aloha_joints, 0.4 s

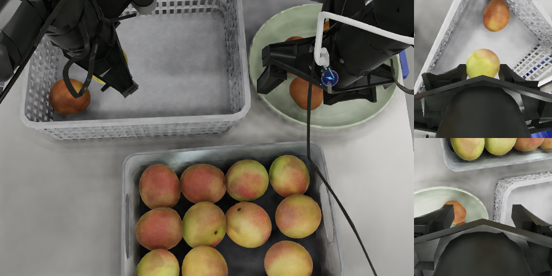R joints 17 108 -93 19 65 12, 391 -98 123, 17 36 -92, -4 93 36, 79. L joints -20 112 -100 1 63 33, 442 145 119, 33 -11 -94, 76 62 19, 51. Camera 3 1 726, 47 2 -88, 1 -100 -2
[-0.341, 1.950, -1.744, 0.011, 1.100, 0.568, 0.60, 0.293, 1.882, -1.624, 0.336, 1.128, 0.212, 0.93]

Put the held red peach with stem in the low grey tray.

[-0.407, 1.836, -1.642, -0.150, 1.031, 0.581, 0.55, 0.261, 1.798, -1.502, 0.565, 1.065, 0.141, 0.94]
